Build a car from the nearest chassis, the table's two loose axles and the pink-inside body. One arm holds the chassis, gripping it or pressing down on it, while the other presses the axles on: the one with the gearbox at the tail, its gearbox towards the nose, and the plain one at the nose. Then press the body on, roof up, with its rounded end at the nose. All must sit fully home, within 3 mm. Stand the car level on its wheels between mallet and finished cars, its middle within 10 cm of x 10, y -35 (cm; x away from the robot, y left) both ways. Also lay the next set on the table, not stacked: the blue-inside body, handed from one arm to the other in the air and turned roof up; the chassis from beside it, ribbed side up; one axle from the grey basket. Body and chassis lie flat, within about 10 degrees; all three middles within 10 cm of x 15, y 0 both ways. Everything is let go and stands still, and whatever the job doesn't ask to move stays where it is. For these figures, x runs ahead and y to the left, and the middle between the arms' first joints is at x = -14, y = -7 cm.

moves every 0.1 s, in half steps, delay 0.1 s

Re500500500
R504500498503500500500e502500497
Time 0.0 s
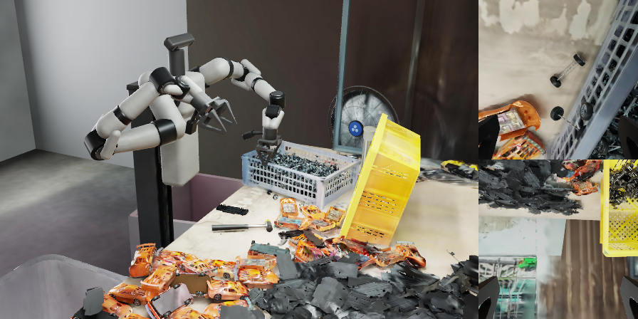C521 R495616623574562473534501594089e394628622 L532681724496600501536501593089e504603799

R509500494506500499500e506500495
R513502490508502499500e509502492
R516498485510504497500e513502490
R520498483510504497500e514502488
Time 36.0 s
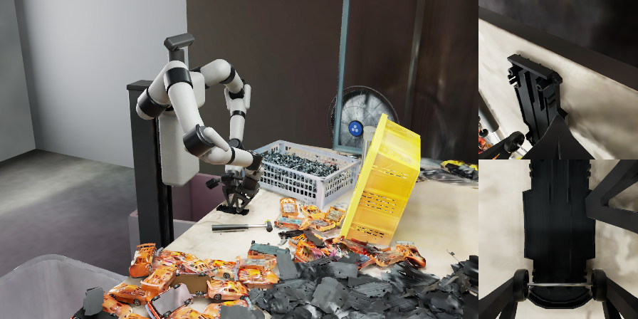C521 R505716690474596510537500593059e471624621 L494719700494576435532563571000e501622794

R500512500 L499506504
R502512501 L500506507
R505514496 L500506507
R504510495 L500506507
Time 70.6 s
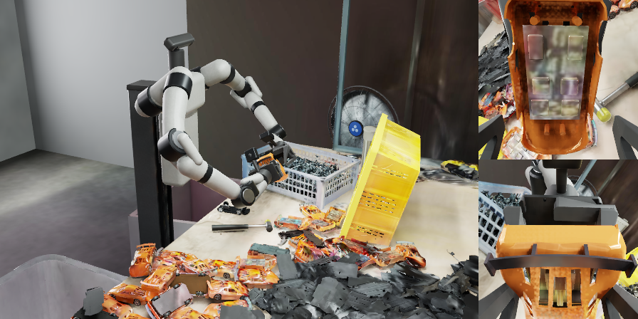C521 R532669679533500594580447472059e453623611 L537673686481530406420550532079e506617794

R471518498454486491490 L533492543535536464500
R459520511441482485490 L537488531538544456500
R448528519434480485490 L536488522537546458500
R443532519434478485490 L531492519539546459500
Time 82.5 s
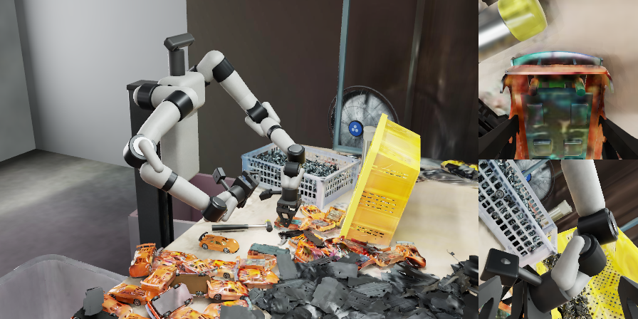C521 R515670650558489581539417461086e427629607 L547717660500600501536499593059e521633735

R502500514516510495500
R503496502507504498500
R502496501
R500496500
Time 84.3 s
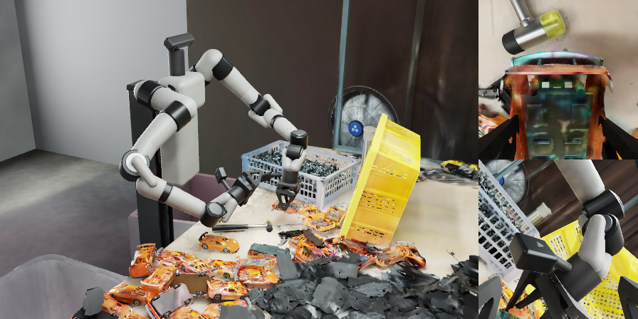C521 R518670657563478575533420449086e421643614 L544699661488598488532516593059e523627747

R528500546e493552540 L472410567447480550490
R531500546e493558545 L461422571449482551490
R525500539 L458426566449482551490
R518504536499500502500 L459420557449480551490
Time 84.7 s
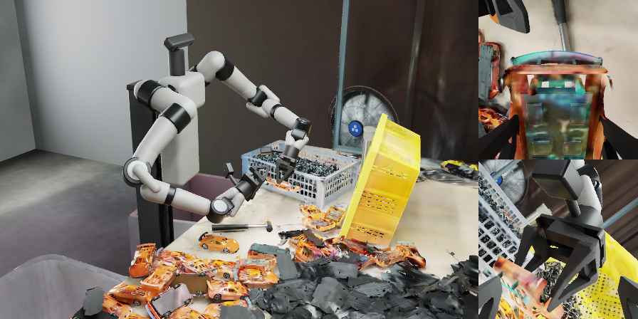C521 R524669665563478575532420449086e421650619 L537681672460578452508555583059e520624769

R511502518 L461426545450480550490
R502504507 L462432537452482547490
R500506500e493514512 L469452514462488534490
R500506500e492514514 L480466497471490526490e479532514
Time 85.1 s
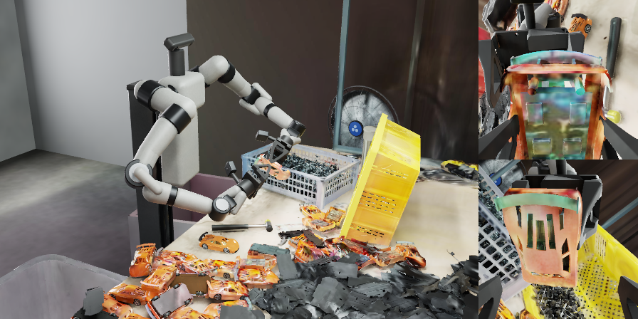C521 R526670669563479575533420450086e422653621 L528668680447542426476576560059e514625783

L493478492482494514490
L496484495491498506490
L504486495
L505484496
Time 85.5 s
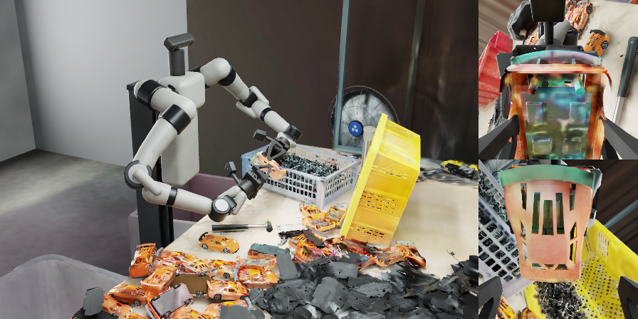C521 R526670669563480575533420450086e421654623 L526667680447531421468578553059e511628784

L507484498
L507484498
L502488497
L500492497
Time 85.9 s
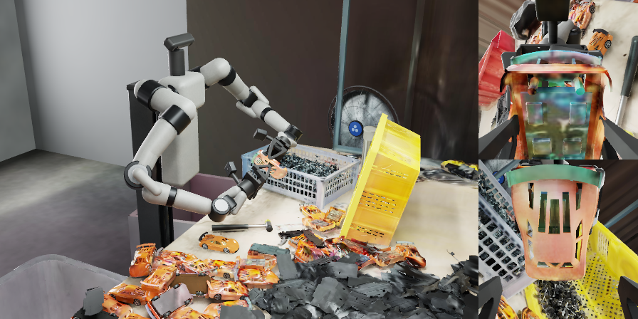C521 R526670669563480575533420451086e421654623 L526666680447531421468579552059e511628784

L501496498
hold
hold
hold
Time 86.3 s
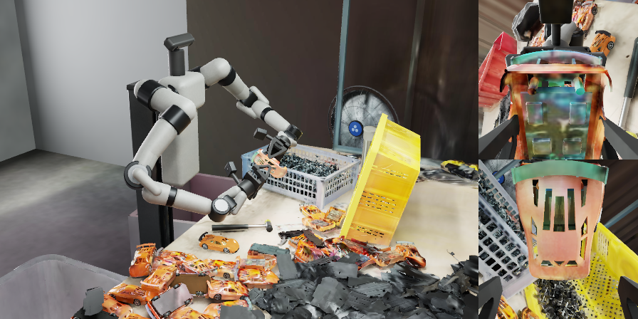C521 R526670669563480575533420451086e421655623 L526665679447530421468580551059e511628784

hold
R514498515
R527494528502498501500
R530494533
R531494526
R528498523
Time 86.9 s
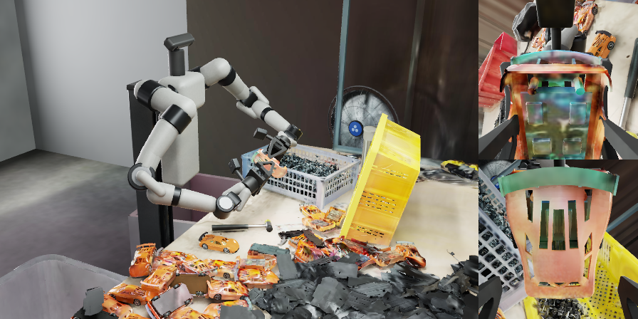C521 R530668674562478575533420450086e424657625 L526665679447530421468580551059e511628784

R522498527
R514500515
R506502505
R503506502497500500460
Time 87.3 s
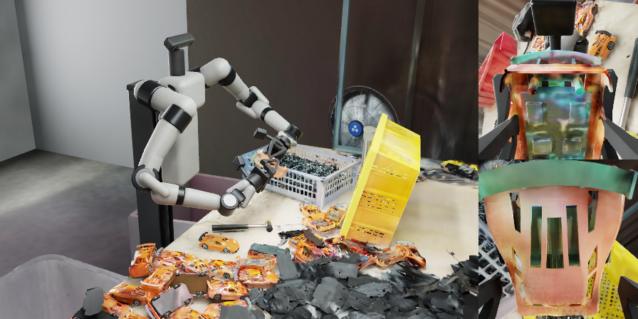C521 R533667677563478575533421449086e426659627 L526665679447530420468580551059e511628784

R502506501497500500460
R502504501497500500474
R503502500500500500488
R503504500500500500488
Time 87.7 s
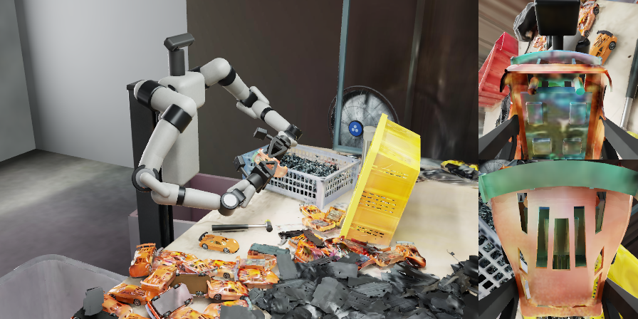C521 R533668678562479575533420450059e426659627 L527664679447529420467580551059e511628784

R503502500500500500488
hold
hold
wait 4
L500500500500500500527
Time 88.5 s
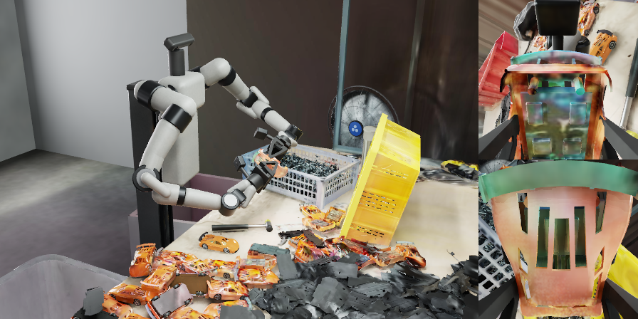C521 R534668678562479575534420450059e427659627 L527664679447529420467580551059e511628784

L500500500500500500527
L500500500500500500521
L499500502
hold
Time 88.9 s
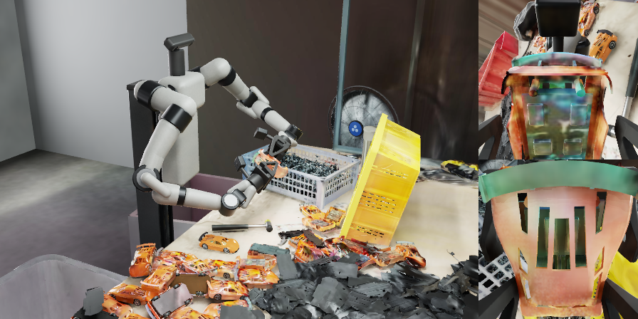C521 R534668678562479575534420450059e427659627 L527664679447529420467580551085e511628784

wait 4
L512492517
L525486536
R495504494496500502490 L538484556504500498495
R490508487492498501490 L545482564506498495495
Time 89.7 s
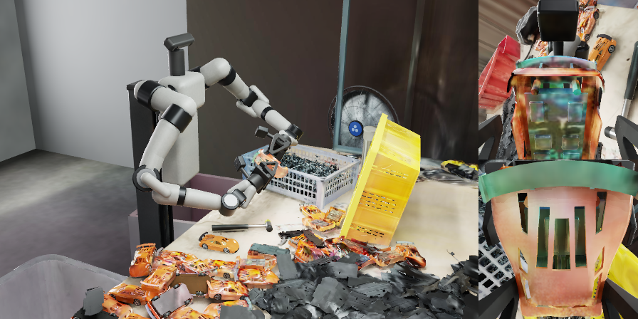C521 R534668678562479575534420450059e427658627 L528663683446528421467580550084e511626786

R492516494472492504490 L540488573523498482500
R496524502457486507490 L536502582542498471500
R503530512441482508490 L535510599556500462500
R504538518436480509490 L534522611560500460500
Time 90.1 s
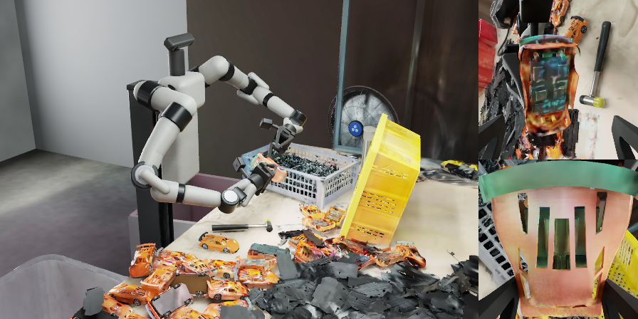C521 R533672677558499581540413470059e427654622 L535662698451549427477573564080e510613791

R502544527434478511490 L535528619561498459500
R504548525433478512490 L535528619561498459500
R506546525433480509490 L533526615563498460500
R509544524434480508490 L533526615563498460500
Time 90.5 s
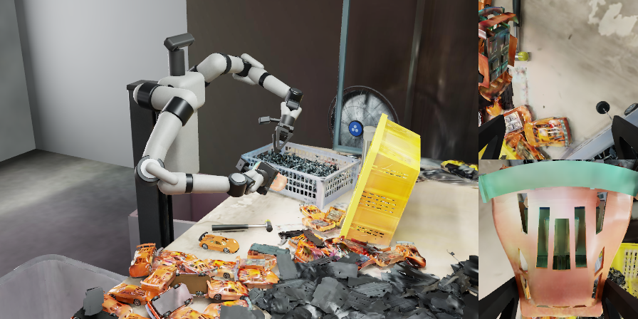C521 R533683682544543579549415519059e433648617 L541668720470585456494544590080e504596798

R510544527436480509490 L528524602555500464500
R512542527436478509490 L527524590550498467500
R514542528436478509490 L519518564536498475500
R516546525434480508490 L513512545527500480500
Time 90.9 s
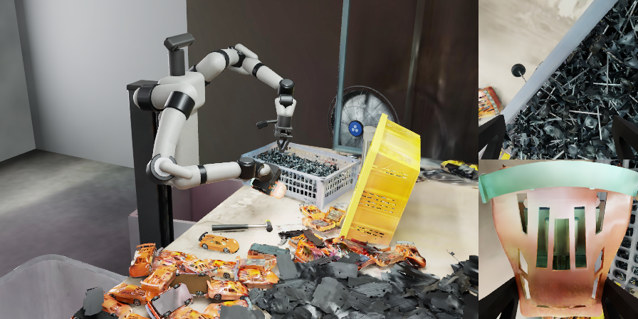C521 R534694687528578555548439562059e443647618 L545674738493599491501509600080e498587800

R515550524436480509490 L512504524516498489500
R515548524436480509490 L507500510505498496500
R517546520440482507490 L505496504
R516544519447484507490 L503496502
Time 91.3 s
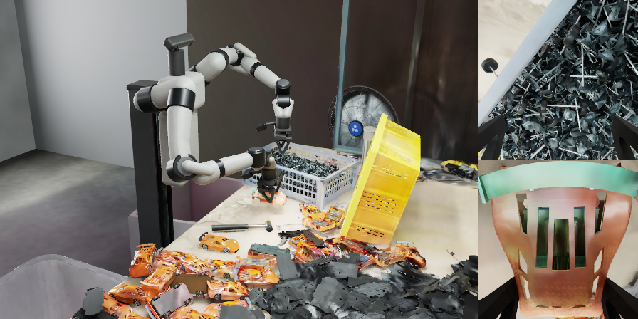C521 R535706692516597516541479589059e458649626 L546675742499600500501500600080e497586801

R510542510466490505490 L505496504
R508538506484494501490e534486518 L505496504
R503532500493498500490e522482501 L502498504
R504524495
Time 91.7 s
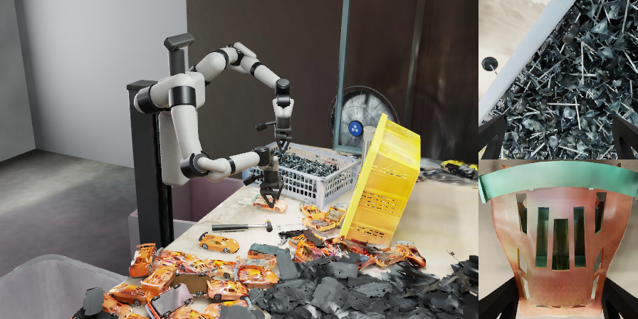C521 R536715694512599496535500594059e467649634 L547675742499600500501500600080e497586801

R507508498
R506504499
R502502497
R502502497
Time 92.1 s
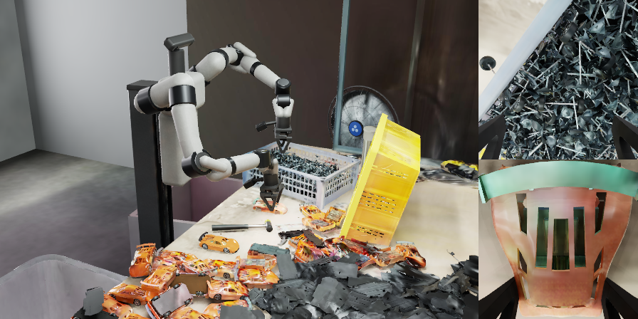C521 R536717694512599495535500594059e468648634 L547675743499600500501500600080e497586801

hold
hold
R500502497
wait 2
R501502498500500500521 L519516502
R500502500500500500521 L538532503501502498500
R500500500500500500516 L553544500500506500500
L549550492499508502500
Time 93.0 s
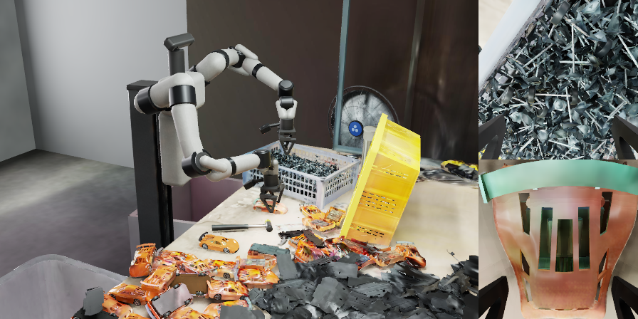C521 R537717693512599495535501594077e468648633 L552678745501600501500499600080e499589800

R499476502e511478488 L539550492497506500500
R499456502e514466481 L526546492
R506438492500494500493 L512528491
R508436483498490499493 L503510490
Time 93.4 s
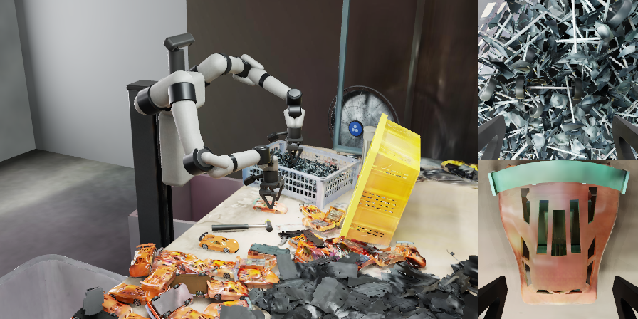C521 R537712694513599496534499594077e470644631 L560687746501600502503498600080e505598798

R515448441498480499500 L500500490
R522456408498472499500e504424448 L502498491
R530470377497470498500e500422450 L502498491
R532478371497470498500 L502498491
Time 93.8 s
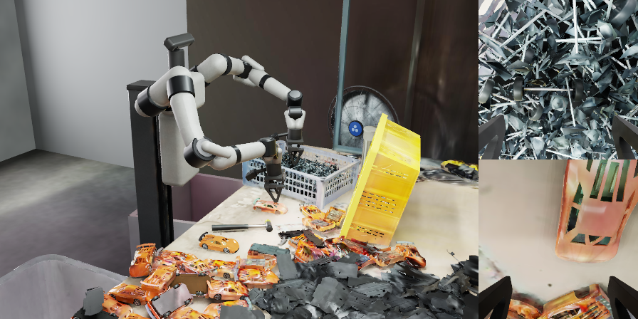C521 R540702683514599498518499598071e471634624 L560687745500600502503498600080e505599797

R532488374498470496500 L499500494
R528496376498468496500 L498502496
R524506385498468499500
R522514394498470499500
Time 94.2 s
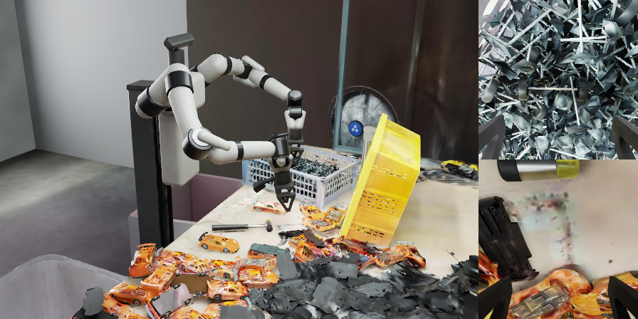C521 R546700658517598501495500600071e470626619 L560687745500600501503499600080e505599797

R513524430500478500500
R500536470503484502500
R496524499505490504500e508498506
R496508502e506490502
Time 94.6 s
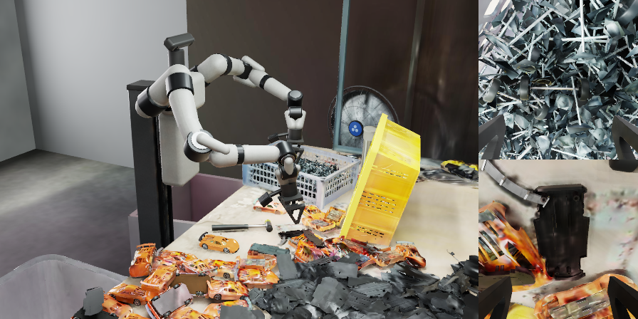C521 R549705643518598502481501598071e471628620 L560687744500600501503499600080e505600797

R502496504
R506492502
R503496502
R503496502
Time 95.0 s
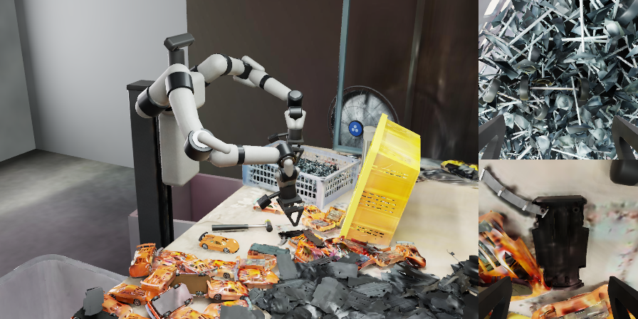C521 R549706643517599502480501598071e471627620 L560687744500600501503499600080e505600797

hold
hold
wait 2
R496520502500498500500 L494520498502502501495
R492540501 L490540497502504501495
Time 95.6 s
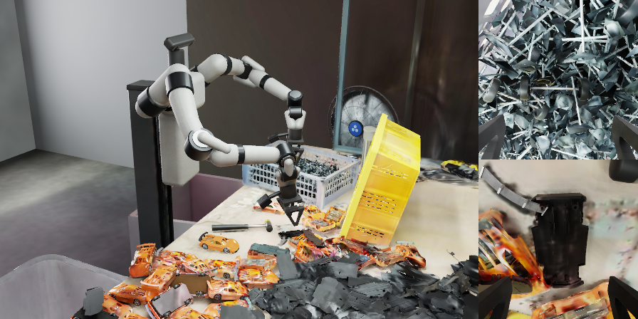C521 R549705644517598503480500598071e471627620 L560688744501600501504499600079e506600797

R486554499497496500500 L486546495
R476564502500494503500 L490542497
R484550501e507496508 L497536500
R492538497e512488507 L499534502
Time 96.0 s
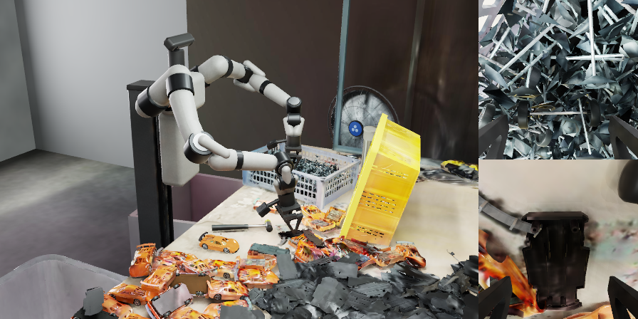C521 R548714644518598504477500597071e471630621 L558695743500600501507499600075e506604797

R500522497 L500520500
R507512498 L502508501
R501510498 L504502501498498499473
R498508496e506492502 L503500502498498499473
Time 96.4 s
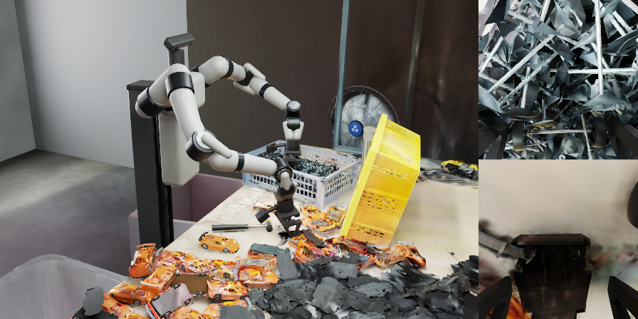C521 R547719644518598505477499597071e473629622 L558698743500600501507499600069e507607796

R497504498e504492501 L503500502500498500485
R495504496 L503500502500498500487
R497504498 L503500502500498500487
R497504498 L503500502500498500487
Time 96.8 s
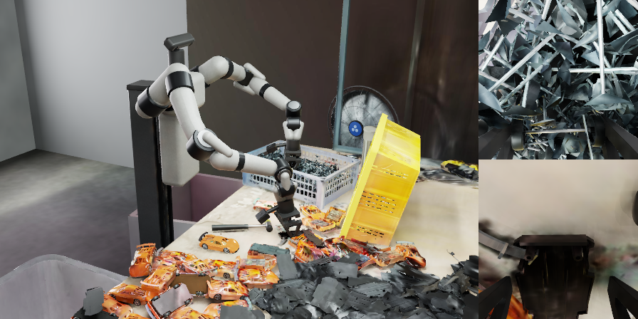C521 R548719644518598504477500597071e473628622 L558698743500600501507499600061e507607796

R494504498499500502470 L502500504
R497502498499500502470
R498502499499500502483
R500500497498500499487
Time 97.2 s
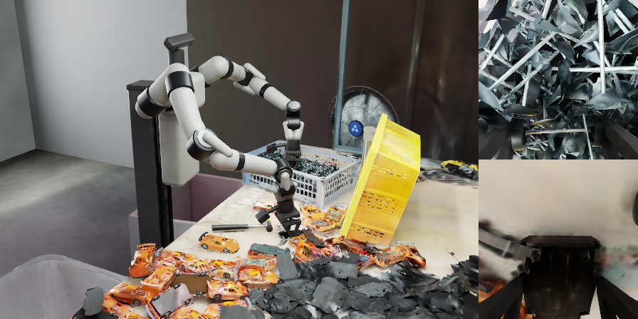C521 R548719644518598504477500597054e473628622 L558698743500600501506499600061e507607796

R498500499500500500487
R497502500500500500487
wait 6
R499486502 L500476500
R500470500 L500450500
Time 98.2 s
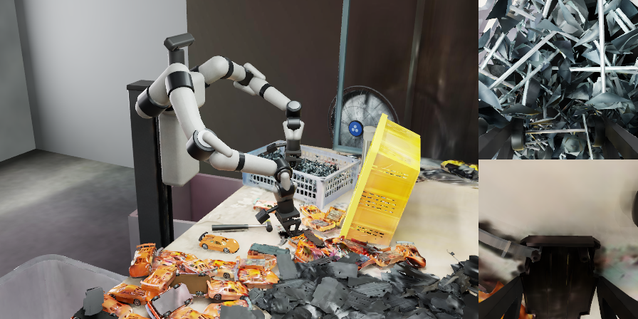C521 R547719644518598504477500597054e473627622 L558698743499600500506500600061e507606796

R503458502 L500438500
R509452502 L498438499
R510452513 L491466498
R512456521 L490488497
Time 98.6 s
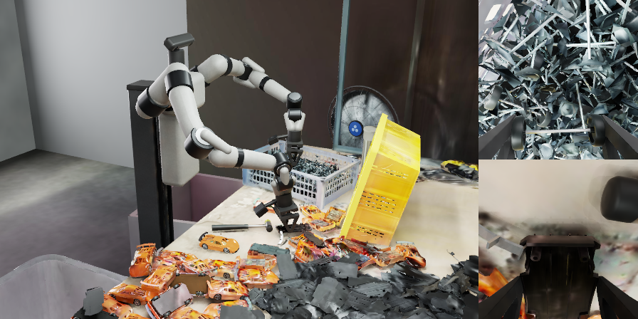C521 R546713647517598505477499597054e472625620 L560688744501600500504500600061e506601797

R510472513 L488500496
R509486502e507486500 L488500496
R508492496e507488500 L488500496
R509492494 L486500495
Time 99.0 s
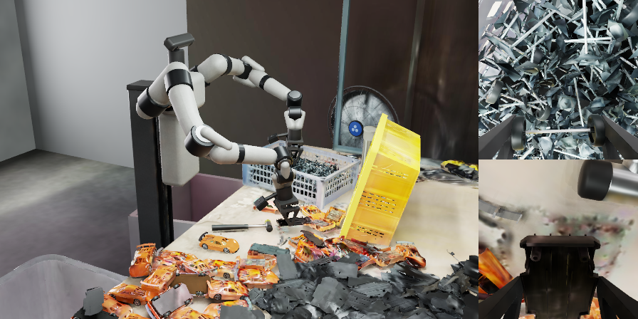C521 R546709649517598505476499597054e472624620 L560688744501600500504500600061e505600797

R509492494 L491500496
R508492496 L496500499
R505494496
R504496498
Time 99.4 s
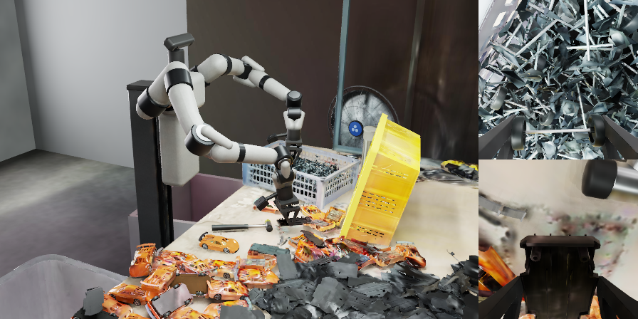C521 R547709649517598504476500597054e473623620 L558688743500600500505500600061e505600797

hold
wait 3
L494476491500504500490
L489450484500506500490
L471426466500516497490
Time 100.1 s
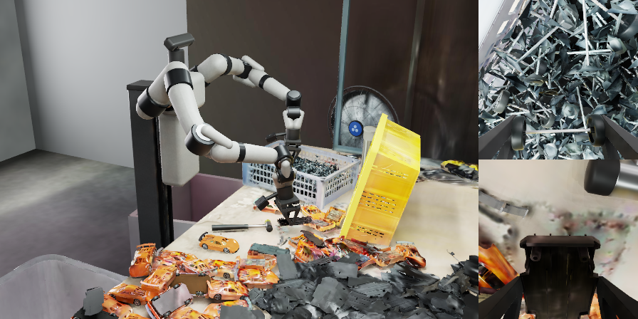C521 R547709649518598504477500597054e473623620 L556685742498600500507500600061e505598798

L455414456500522497490
L421444445500534500490
L408474446501538498490
L400518450501540498490
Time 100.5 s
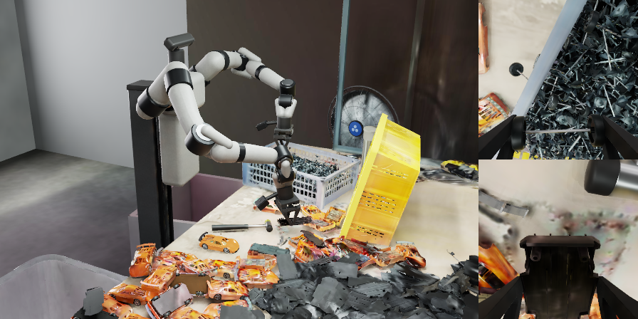C521 R547709649518598504477500597054e473623620 L544672732499600500526501597061e503592798

L406548459501538498490
L413576462500534500490
L417590460497530500490
L432602461496526502490
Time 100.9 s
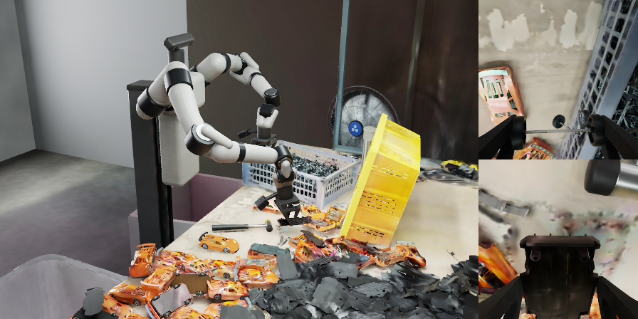C521 R547709649518598504477500597054e473623620 L526682726501600503550497586061e503597798

L441610465496524502490
L462612474496518502490e512582474
L469612481498514503490e508574473
L492584487497506500490
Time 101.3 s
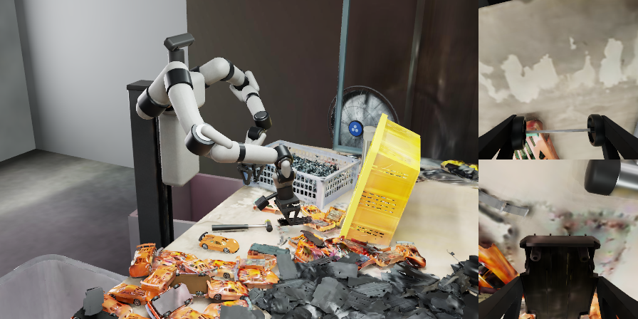C521 R547709649518598504477500597054e473623620 L514705722499600502563499578061e505614795

L502562484
L500542490
L506530492
L510514490
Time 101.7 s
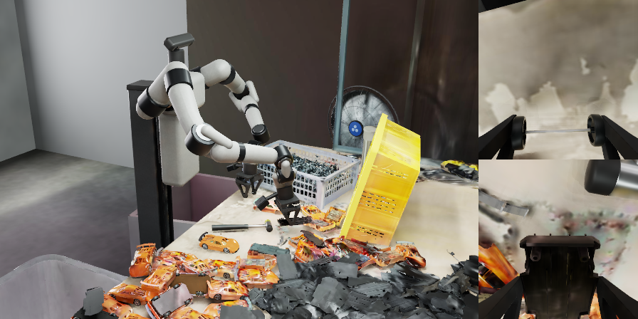C521 R547709649518598504477500597054e473623620 L513716721499600502564499576061e505622793

L509506492
L509500492
L509500492
L509500492
L510500493
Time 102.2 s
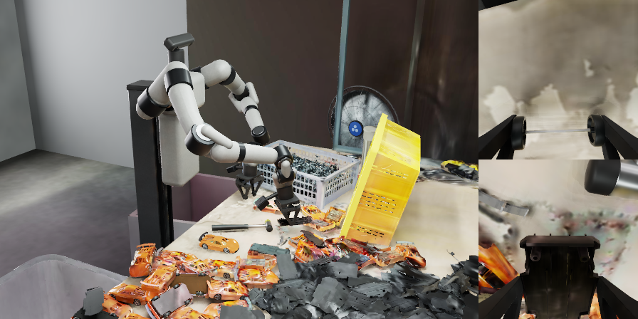C521 R547709649518598504477500597054e473623620 L513717721499600502564499576061e505623792

L506500495
hold
hold
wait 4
R486492515500508500490 L500500500500502500517
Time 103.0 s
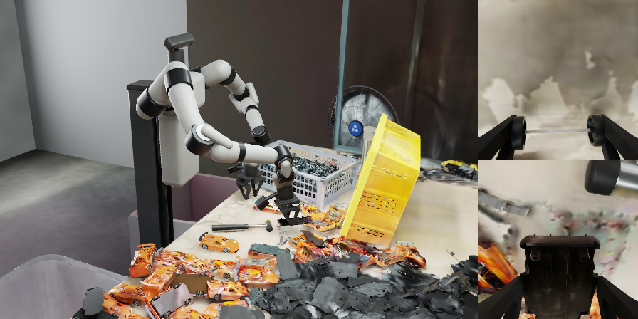C521 R547709649518598504477500597054e472622619 L514717720500600501564500577061e505624792

R471486531500516500490 L500500500500502500517
R446484555500526500490 L500500500500500500514
R423492569500532503490
R399504577501534506490 L500480500
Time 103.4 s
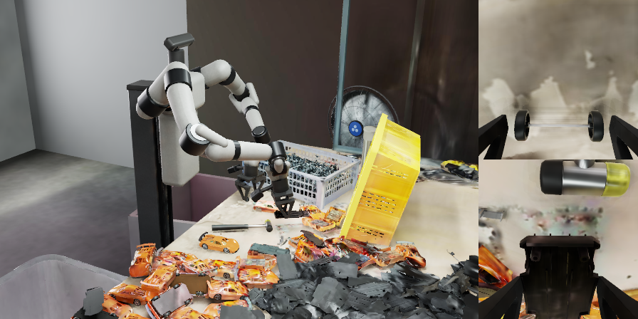C521 R542704656520598501492501600054e467622616 L514717720500600501565500576077e505623792

R399506574500536503490 L499458502
R401508575500536503490 L502438507
R399510577502536504490 L513434520
R399516581502536504490 L517428530
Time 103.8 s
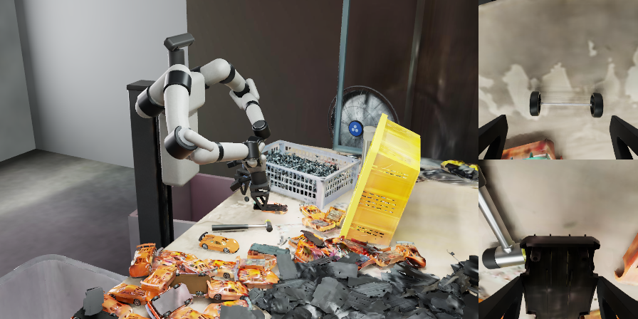C521 R523705671520598496518500598054e457624612 L514709719499600499565502576077e505618794

R397520583500538503490 L521420538
R411528571502534501490 L529416542
R425534563503530502490 L527416540
R457540537502520501490 L519436532e484422508
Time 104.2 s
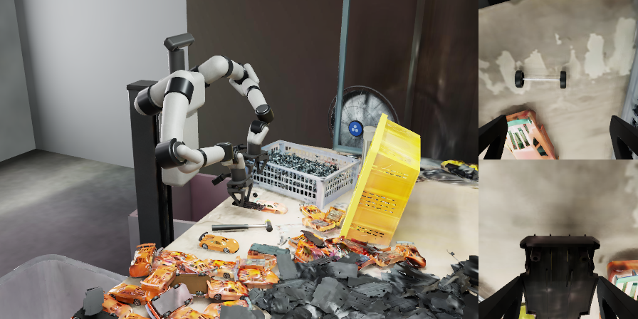C521 R505709685517598491544500590054e450633615 L518694725499600500565501576077e504604797

R479544524503510502490 L515454524e486440502
R492538507e507512510 L505476514
R498526506e511502506 L501490508
R500510510 L495498504
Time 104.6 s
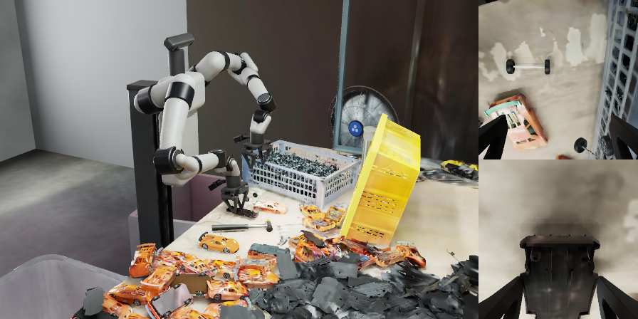C521 R501717688515598490551501586054e448639618 L521687729500600500565500576077e502595798

R498502509 L495498504
R497498508 L495498504
R497500508 L495498504
R497500508 L495500504
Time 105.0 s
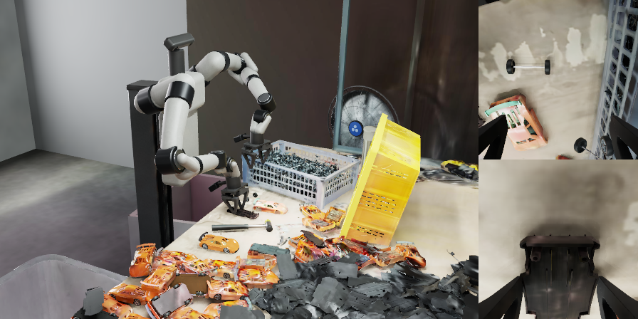C521 R502718688515598490551501586054e449639618 L521686729500600500565500576077e502595798

R497500508 L496500502
R496500505
R498500503
hold
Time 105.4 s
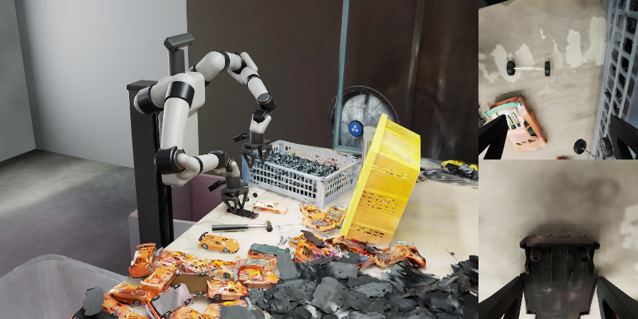C521 R501718688515598490551501586054e449639618 L520686729500600501565500576077e502594798

hold
hold
R499500502500498500517
R499500502500498500517
R500500500500500500513
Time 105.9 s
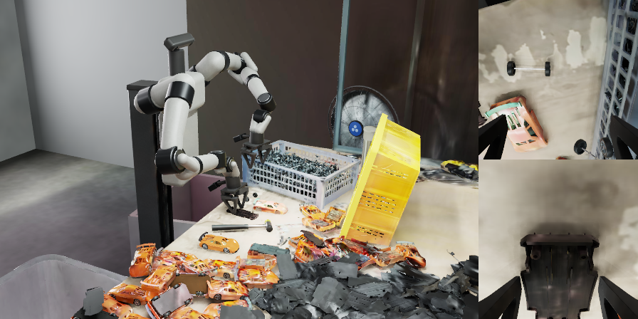C521 R501718689515598491550500586068e449639618 L520686729500600501565500576077e502594798

hold
hold
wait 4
R501480498
R500460500
